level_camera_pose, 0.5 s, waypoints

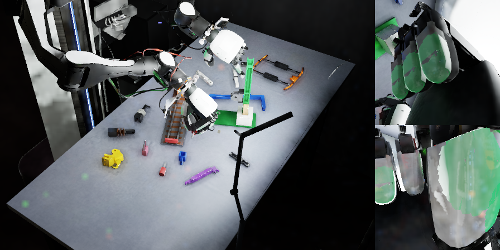R 23 996 998, 5 97 23, -86 -7 50, 15, tips 34 92 71, 35 52 75, 22 75 8, 38 73 -4, 53 71 -16. L 135 908 1208, 0 100 0, 83 0 -55, 95, tips 20 -133 80, 21 -12 85, 19 -74 16, 36 -73 4, 52 -73 -7. Camera 1044, 0 70 71, 100 0 0
R506749500505597523414493550015t500500500i500500500m500500500r500500500l500500500 L534727552500600500583500445095t500500500i500500500m500500500r500500500l500500500

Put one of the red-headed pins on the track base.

R510752501511596524417495555000
